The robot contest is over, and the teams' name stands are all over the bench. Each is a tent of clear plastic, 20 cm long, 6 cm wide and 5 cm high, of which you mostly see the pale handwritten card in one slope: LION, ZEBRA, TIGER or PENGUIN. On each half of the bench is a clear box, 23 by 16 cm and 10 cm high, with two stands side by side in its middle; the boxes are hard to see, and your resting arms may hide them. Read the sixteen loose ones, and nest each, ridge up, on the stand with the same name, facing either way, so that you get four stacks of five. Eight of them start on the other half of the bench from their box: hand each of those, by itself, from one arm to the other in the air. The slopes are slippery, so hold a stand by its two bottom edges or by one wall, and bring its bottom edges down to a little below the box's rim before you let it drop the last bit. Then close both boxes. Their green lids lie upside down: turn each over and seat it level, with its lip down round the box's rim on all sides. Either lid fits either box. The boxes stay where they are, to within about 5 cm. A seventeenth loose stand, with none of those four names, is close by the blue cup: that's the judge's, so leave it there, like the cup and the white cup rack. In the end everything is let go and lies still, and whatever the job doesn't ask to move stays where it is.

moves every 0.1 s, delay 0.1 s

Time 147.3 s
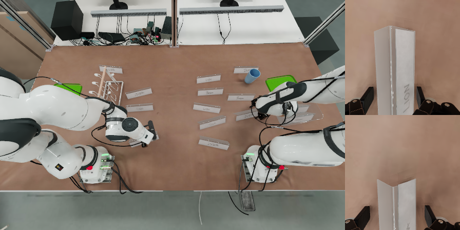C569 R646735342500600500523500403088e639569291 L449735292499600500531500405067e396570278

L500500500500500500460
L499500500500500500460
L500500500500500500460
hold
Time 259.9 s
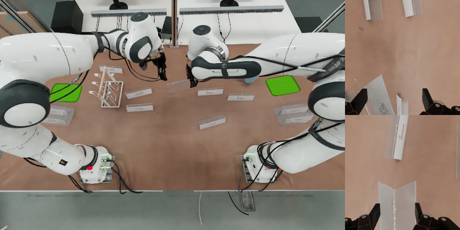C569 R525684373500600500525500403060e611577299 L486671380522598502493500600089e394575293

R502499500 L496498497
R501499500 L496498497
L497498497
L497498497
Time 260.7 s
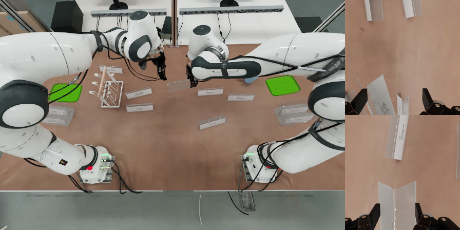C569 R525684373501600500525500403060e611577299 L486670379521598501493500600089e393574292

hold
hold
hold
L502500501
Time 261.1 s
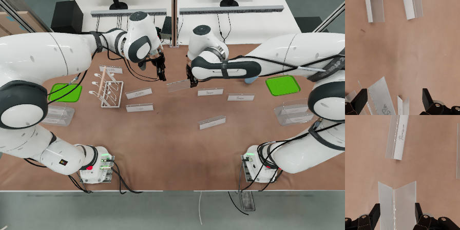C569 R525684373501600500525500403060e611577299 L485671379521598501493500600089e393574292

L502500501
R500498506500505501490 L507514502
R499498512500510501490 L512527502
R498498516500514501490 L515536502
R497499515500513500490 L516537503500499500500
R489502514499511500490 L515533504
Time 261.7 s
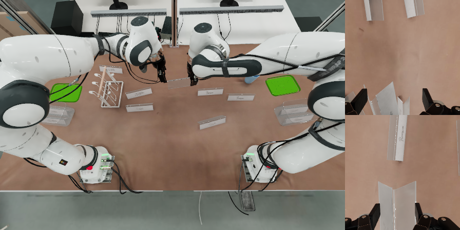C569 R525683376500600501517501401060e611577300 L486676378522598501493500600089e394575293

R483504513499509500490 L513526505
R479507513498507500490 L511520505
R479509511498505500490 L509515505
R481510509498503500490 L507511505
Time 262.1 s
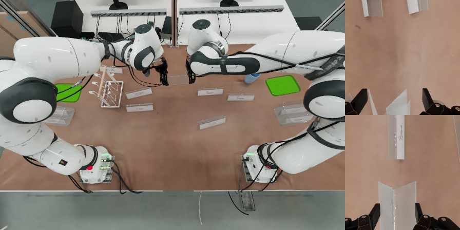C569 R523681379500600501509501400060e610578301 L488683378522598501493501600089e396577296

R483509508 L507509505
R484508506 L506509505
R485507505 L506509504
R485507504 L506510504
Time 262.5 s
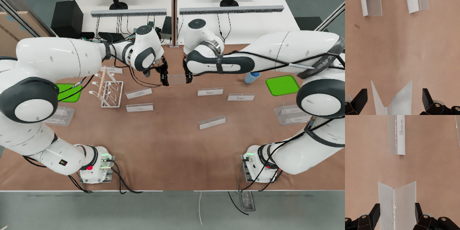C569 R519682380500600501508501400060e607580303 L489684378522597501493501600089e396577297

R488507504 L506510504
R491507505 L506509504
R494507505 L506508505
R495507505 L506508505
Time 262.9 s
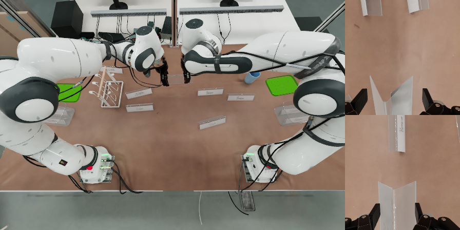C569 R517682380500600501508501400060e606581304 L489685378522598501493501600089e396577297

R496507504 L506506504
R496507504 L504504505
R496507503 L503501505
R496505503 L502499505
